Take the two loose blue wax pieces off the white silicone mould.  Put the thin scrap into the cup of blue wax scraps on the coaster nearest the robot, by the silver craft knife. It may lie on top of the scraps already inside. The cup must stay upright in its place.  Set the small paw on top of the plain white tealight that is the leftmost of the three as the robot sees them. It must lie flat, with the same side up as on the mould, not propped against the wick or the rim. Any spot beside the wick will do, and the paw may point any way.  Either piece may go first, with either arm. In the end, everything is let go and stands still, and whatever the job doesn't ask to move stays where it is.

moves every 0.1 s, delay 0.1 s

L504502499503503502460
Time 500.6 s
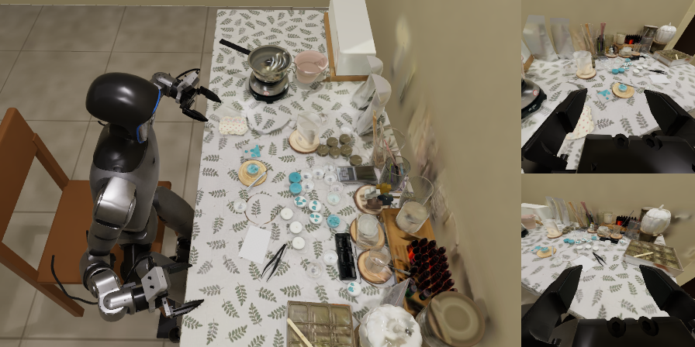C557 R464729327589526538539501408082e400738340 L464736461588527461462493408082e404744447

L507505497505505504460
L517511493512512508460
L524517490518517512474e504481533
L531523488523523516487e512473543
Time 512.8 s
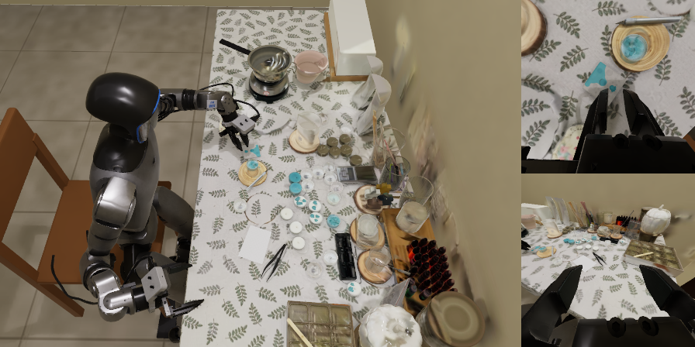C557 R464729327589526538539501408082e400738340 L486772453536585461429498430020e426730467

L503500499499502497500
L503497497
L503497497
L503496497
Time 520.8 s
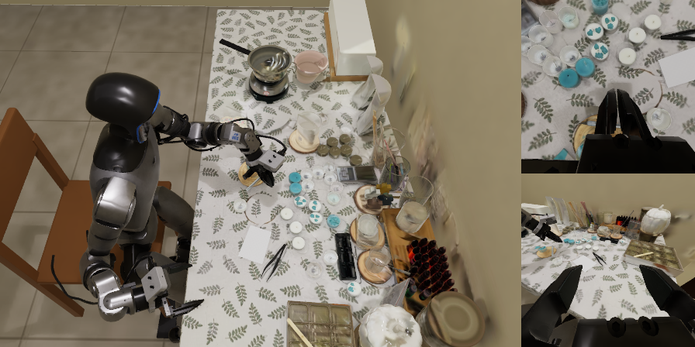C557 R464729327589526538539501408082e400738340 L507763412545582464440497420003e454736442

L493498514503500503520
L486499526506500506512
L481499532507500507500
L478503536507499509500
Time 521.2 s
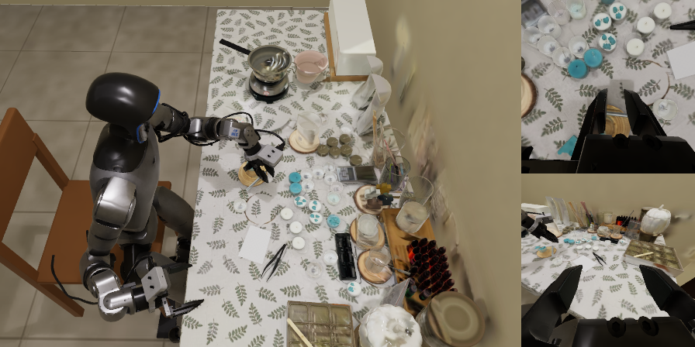C557 R464729327589526538539501408082e400738340 L505763419543585470441500419023e454734446

L476506533506500510500
L477508529506499510500
L479508523505499509500
L484508514502500507500
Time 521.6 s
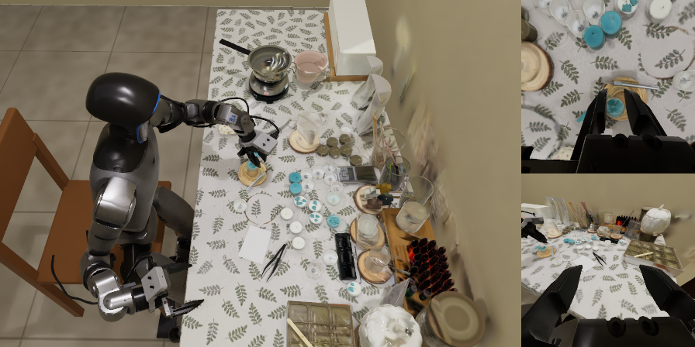C557 R464729327589526538539501408082e400738340 L499764433535591479442504419023e451729456

L489507511501499505500
L494504505
L497502503
L498501503
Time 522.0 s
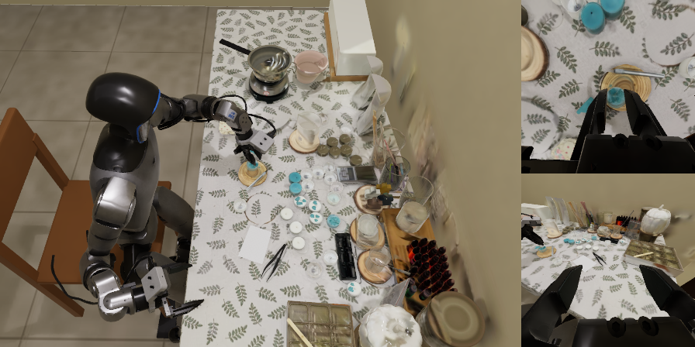C557 R464729327589526538539501408082e400738340 L496765435531593481442503419023e450727459

L498501503
L498501503
L498501502
L499501502
hold
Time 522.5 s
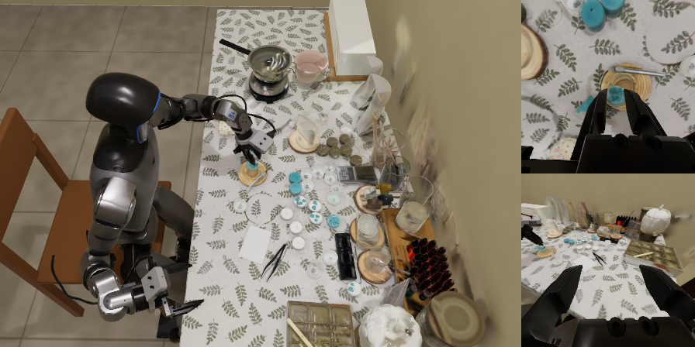C557 R464729327589526538539501408082e400738340 L496766436530593481442502419023e449727459

hold
hold
hold
L500500500500496499489
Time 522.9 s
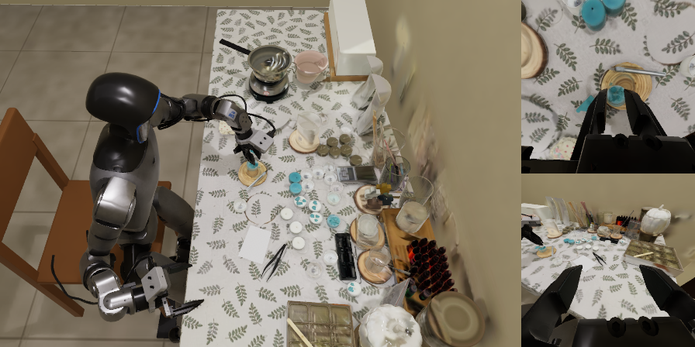C557 R464729327589526538539501408082e400738340 L496766436530593481442502418023e449727460

L499501501500491497489
L497503500498483496493
L497503497496478495500
L497502496495475495500
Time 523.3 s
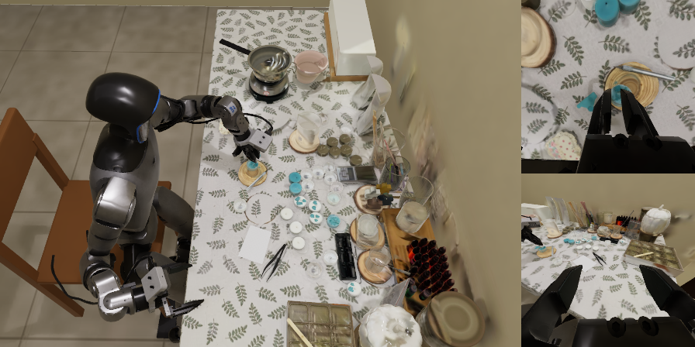C557 R464729327589526538539501408082e400738340 L495767438537592487455506411013e447730459

L498501498495475494500
L499500499495478494500
L501500500497480494500
L502498497498486495500e492501504
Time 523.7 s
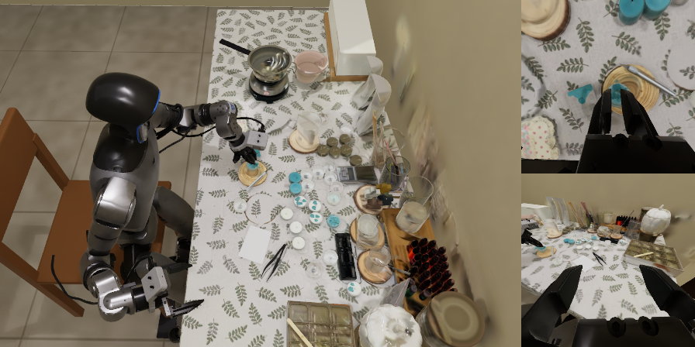C557 R464729327589526538539501408082e400738340 L494769438545589496484504401013e443737456

L501499496499491497500e495498506
L500500496500497499500
L498502492
L498501495
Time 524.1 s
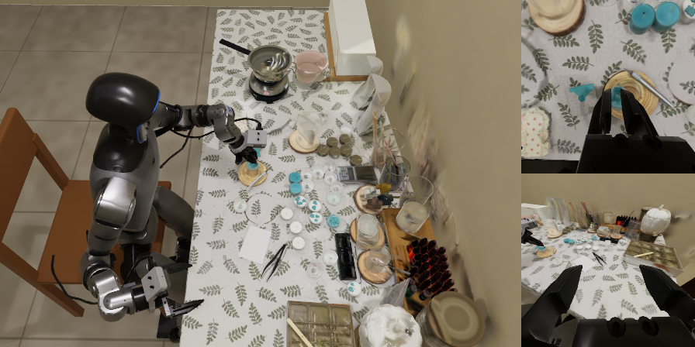C557 R464729327589526538539501408082e400738340 L495768438549587501496503400013e441737457

L498501496
L498501496
L499501497
L499500497
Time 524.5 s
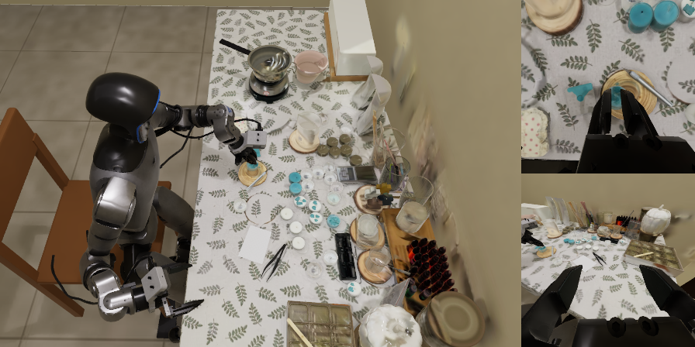C557 R464729327589526538539501408082e400738340 L495768437549587500495503400013e441737457

hold
hold
hold
hold
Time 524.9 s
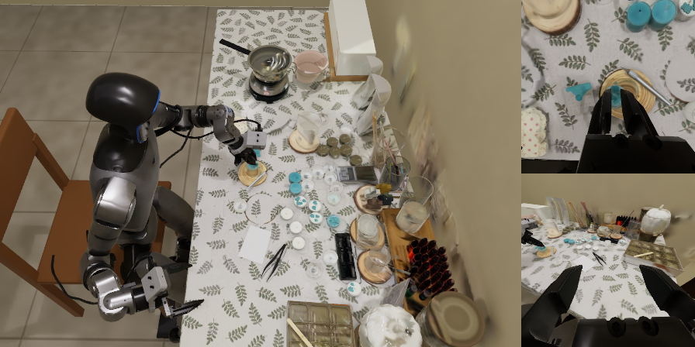C557 R464729327589526538539501408082e400738340 L495768437548587500494503400013e441737456

L501502500499500500500
L501504499497500500500
L502505501
L502505504
L501504504
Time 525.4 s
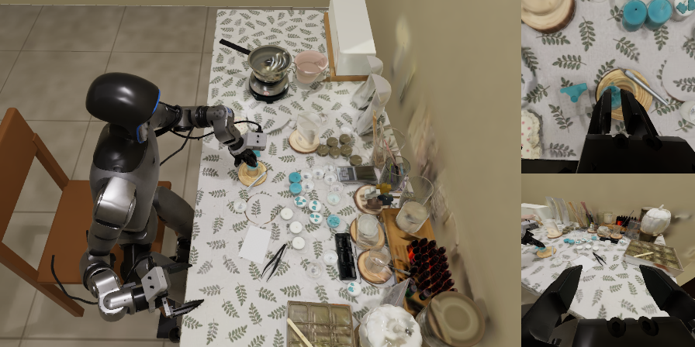C557 R464729327589526538539501408082e400738340 L495769436548588496493500400013e441737456

L501504503
L501503504
L501503503
L500503503
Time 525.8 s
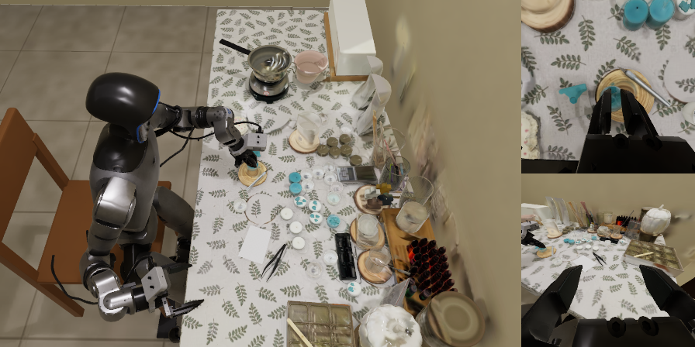C557 R464729327589526538539501408082e400738340 L495770436548587496493499400013e441738456

L500502503
L499502504
L499502503
L499502503
L499502503
L499502503
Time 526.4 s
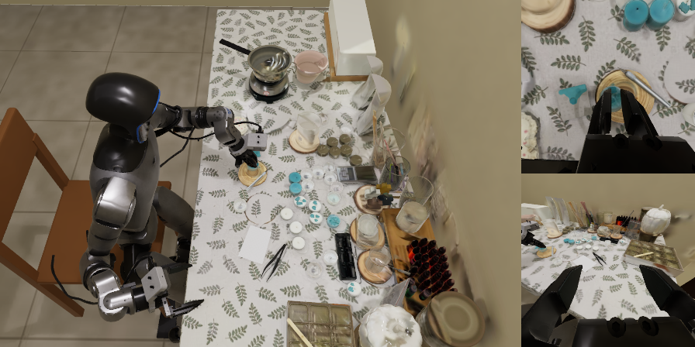C557 R464729327589526538539501408082e400738340 L495770436549587496494499400012e440738456

L499502503
L499500502
L499497502
L499498503
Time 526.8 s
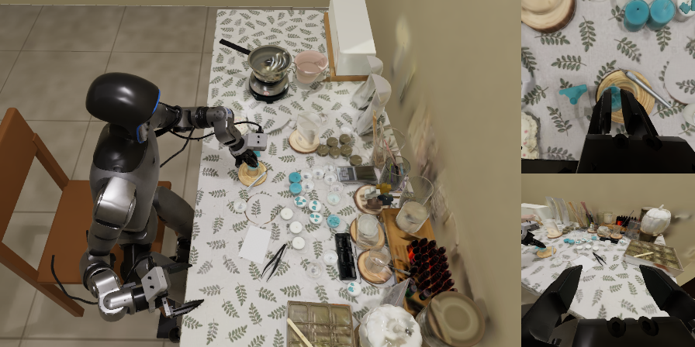C557 R464729327589526538539501408082e400738340 L495770436549587497494500400012e440738456

L499498500
L500498500
L501499500
hold
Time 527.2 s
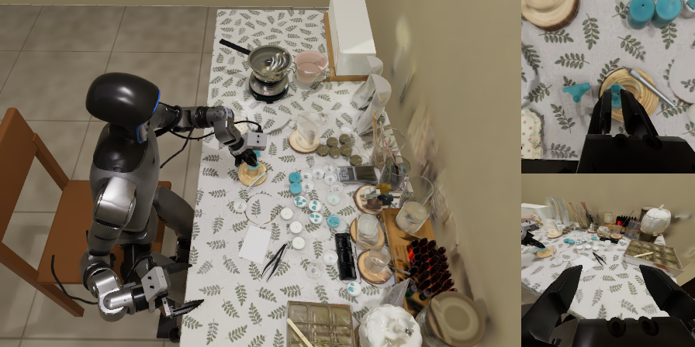C557 R464729327589526538539501408082e400738340 L495771437548588498495501400012e440738456

L501498500
L501498501
L501498500
hold
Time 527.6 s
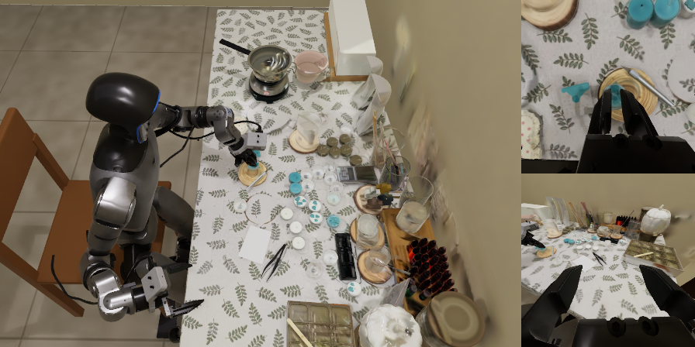C557 R464729327589526538539501408082e400738340 L495770437548588498494500400012e440738456

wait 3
L501500500
L501502500
L501502500
L501503502
L501504501
L500504502
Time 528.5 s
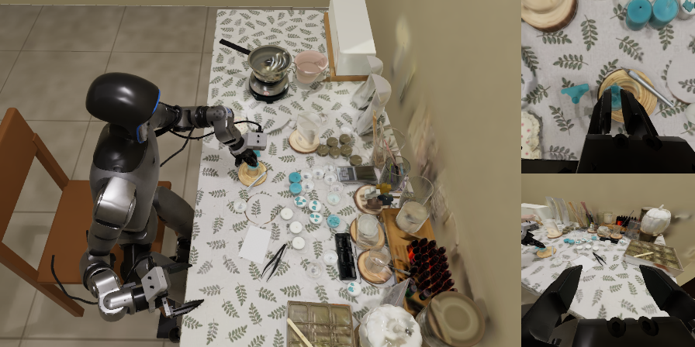C557 R464729327589526538539501408082e400738340 L495771437549587497494500400012e440738456

L499504501
L499503500
L499503501
L499503500
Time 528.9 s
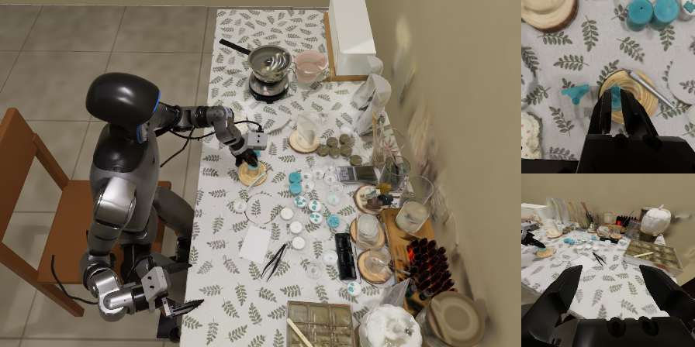C557 R464729327589526538539501408082e400738340 L496771437549587497494500400012e440738456

L499503500
L498503500
L498503500
L498502500
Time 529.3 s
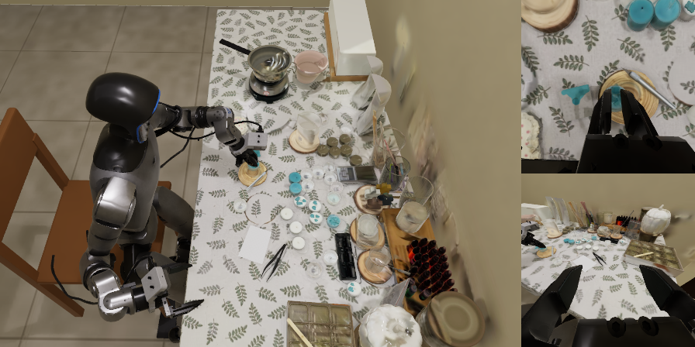C557 R464729327589526538539501408082e400738340 L496771437549587497494500400012e440738456

L499502500
L499502500
L499502500
L499501500501500500494
L499501500501500500494
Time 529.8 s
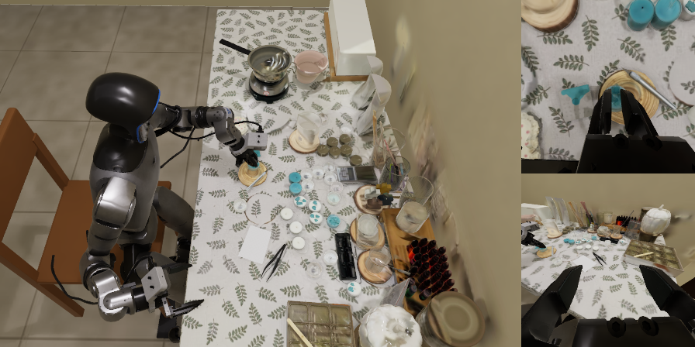C557 R464729327589526538539501408082e400738340 L496771437549587498494500400011e440738456

hold
hold
hold
L498497500
L498494500
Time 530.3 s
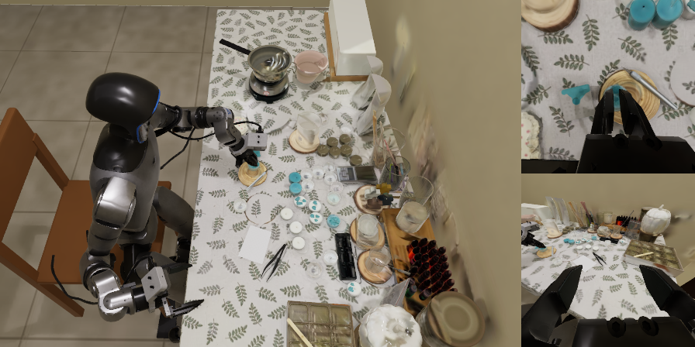C557 R464729327589526538539501408082e400738340 L496771437549587498495501400008e440738456

L498488499
L500483500
L503485500
L504489499
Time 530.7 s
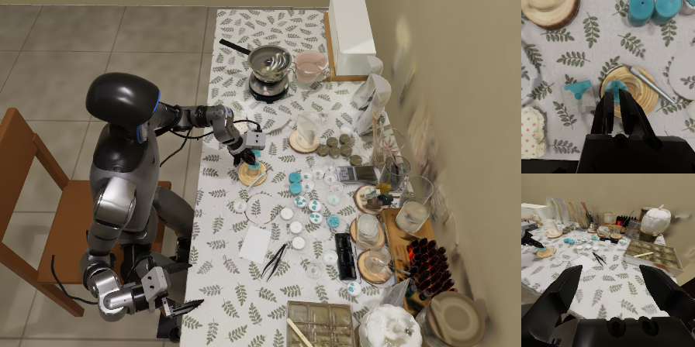C557 R464729327589526538539501408082e400738340 L494769437547588499494502400008e440737457

L504493499
L504493499
L504493500
L505494500
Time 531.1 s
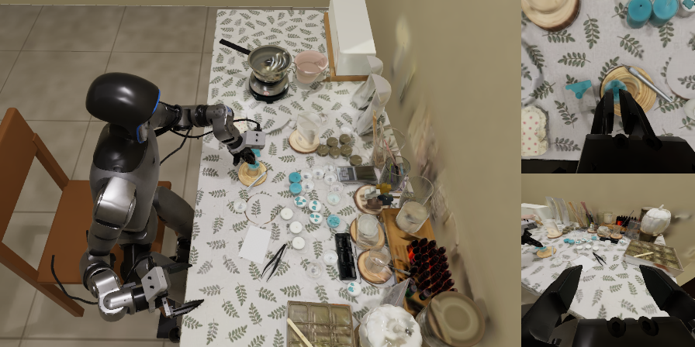C557 R464729327589526538539501408082e400738340 L494769437547588499494502400008e441737457

L504495500
L503497501
L501498501
hold
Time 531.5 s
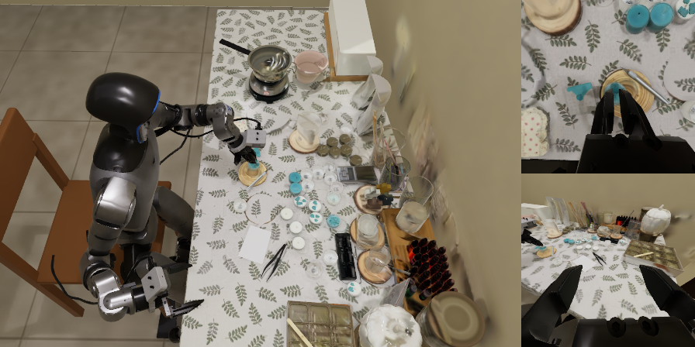C557 R464729327589526538539501408082e400738340 L495767437549587498494501400008e441737457

hold
hold
hold
L503500495
L505500490
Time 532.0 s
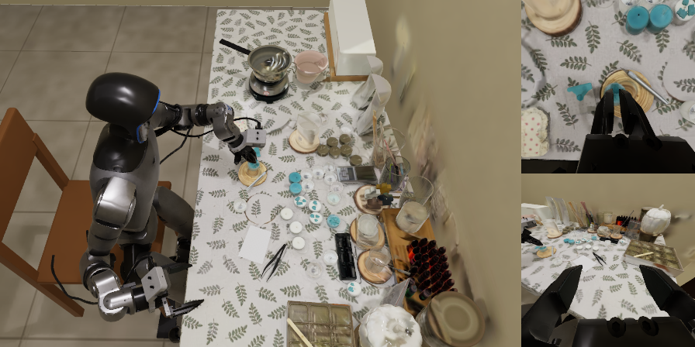C557 R464729327589526538539501408082e400738340 L495767437549587498494501400008e442737456

L510501478
L513502468500501502500
L517503460500506502500
L517505459501510502500
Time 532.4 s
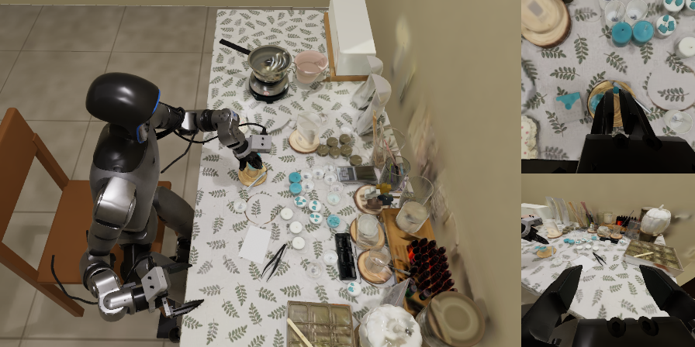C557 R464729327589526538539501408082e400738340 L500765428550586496493500400008e447737452

L518507460503512502500
L518507460504512502500
L518508460504512501500
L519509462504512501500
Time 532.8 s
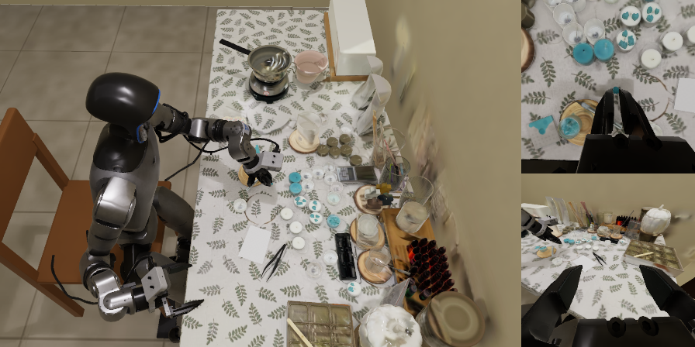C557 R464729327589526538539501408082e400738340 L507765413548587489480499402008e456734442

L517510467504511501500
L515511471504510501500
L512511478503507500500
L510510482503506500500
